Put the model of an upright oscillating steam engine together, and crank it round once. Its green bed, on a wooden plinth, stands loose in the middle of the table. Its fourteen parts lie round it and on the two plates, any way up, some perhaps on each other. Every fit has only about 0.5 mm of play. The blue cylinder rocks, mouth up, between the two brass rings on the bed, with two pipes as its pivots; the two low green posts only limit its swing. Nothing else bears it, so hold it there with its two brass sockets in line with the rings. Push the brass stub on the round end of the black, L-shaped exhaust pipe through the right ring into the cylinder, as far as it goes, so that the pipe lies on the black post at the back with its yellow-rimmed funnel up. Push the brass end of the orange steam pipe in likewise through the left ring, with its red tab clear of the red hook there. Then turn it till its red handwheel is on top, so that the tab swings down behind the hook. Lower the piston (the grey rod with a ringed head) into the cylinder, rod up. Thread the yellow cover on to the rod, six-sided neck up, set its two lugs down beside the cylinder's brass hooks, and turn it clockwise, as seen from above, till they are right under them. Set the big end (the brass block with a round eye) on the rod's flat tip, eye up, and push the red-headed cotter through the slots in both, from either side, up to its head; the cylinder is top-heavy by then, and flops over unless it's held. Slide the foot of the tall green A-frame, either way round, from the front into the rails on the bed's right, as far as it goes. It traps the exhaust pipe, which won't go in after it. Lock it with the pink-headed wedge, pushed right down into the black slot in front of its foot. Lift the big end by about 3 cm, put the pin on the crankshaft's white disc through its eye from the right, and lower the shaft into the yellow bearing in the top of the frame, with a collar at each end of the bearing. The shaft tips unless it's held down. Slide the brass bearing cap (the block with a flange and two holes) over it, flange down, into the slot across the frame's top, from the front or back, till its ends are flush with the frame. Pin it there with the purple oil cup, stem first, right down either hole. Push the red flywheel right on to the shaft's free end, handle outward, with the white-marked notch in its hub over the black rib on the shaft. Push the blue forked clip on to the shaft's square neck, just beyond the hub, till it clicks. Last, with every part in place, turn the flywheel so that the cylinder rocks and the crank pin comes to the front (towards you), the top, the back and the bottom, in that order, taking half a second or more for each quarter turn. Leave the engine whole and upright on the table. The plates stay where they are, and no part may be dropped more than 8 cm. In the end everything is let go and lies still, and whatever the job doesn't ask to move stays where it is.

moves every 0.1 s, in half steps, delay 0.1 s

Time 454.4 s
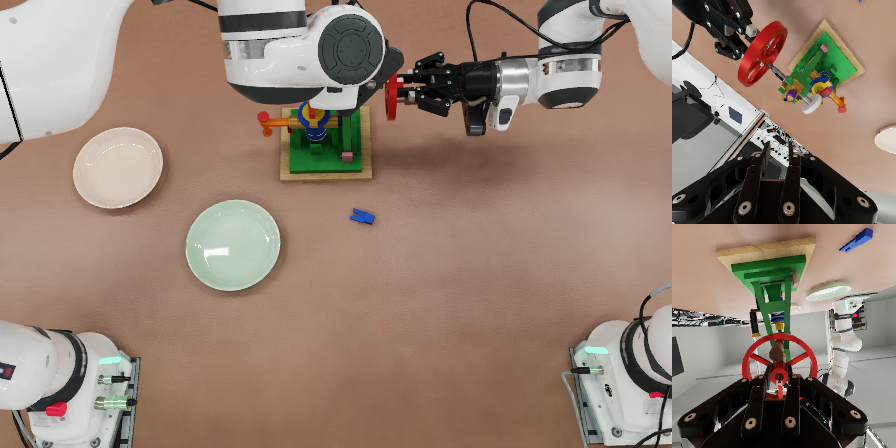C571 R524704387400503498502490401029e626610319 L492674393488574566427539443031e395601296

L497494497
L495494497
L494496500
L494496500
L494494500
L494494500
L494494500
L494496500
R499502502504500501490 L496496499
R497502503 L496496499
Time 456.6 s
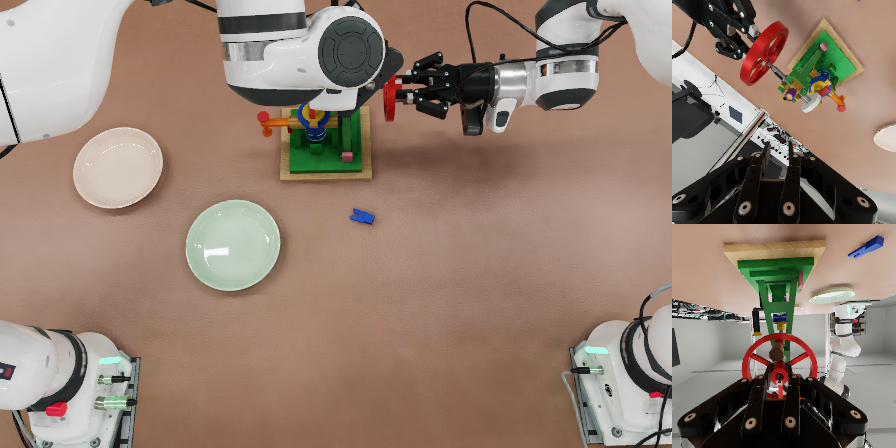C571 R523704388400502498502498400029e625610320 L492673392487573567427538444031e394601295

R498498500
R498500499
hold
R498502499
R496502499
R494502500
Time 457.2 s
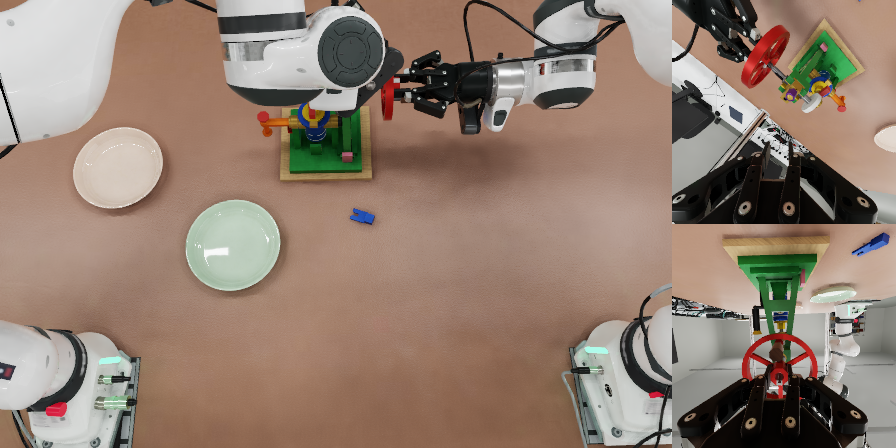C571 R522704388400502497503499400029e625611320 L492673392487573567427539444031e394601295

R489502499
R492502500
R494502500
R496502501
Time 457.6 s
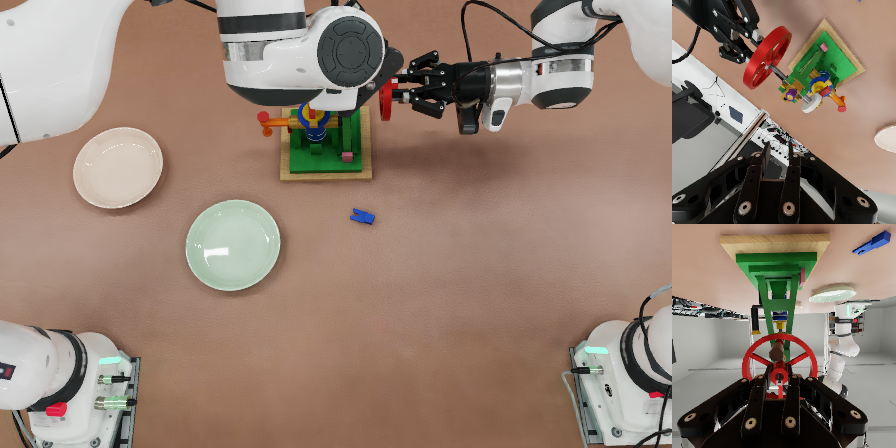C571 R521704387400501496504499400029e625611321 L492673393488573567427539444031e394601295

R499504502
R499504502
R500504502
hold
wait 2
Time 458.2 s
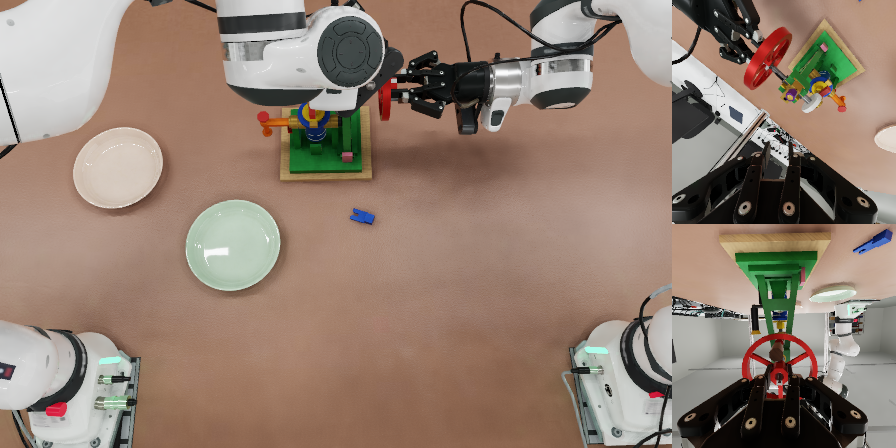C571 R521704387400501497503499400029e625611321 L492673393488573567427539444031e394601295

R490502501
R482502501
R475504500495500497490
R475504500491500498490
R480504501496500499490
